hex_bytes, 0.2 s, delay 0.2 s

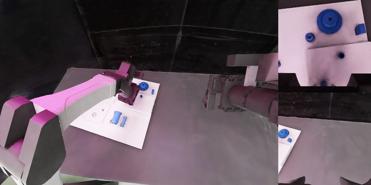R 249 351 202, 2 69 73, 100 0 -3, 74. L -68 530 303, 18 91 37, 90 -1 -43, 31. Camera 566, -3 82 57, 100 3 0

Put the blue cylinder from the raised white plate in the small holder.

8008008008008008000007FF80380780080080094C
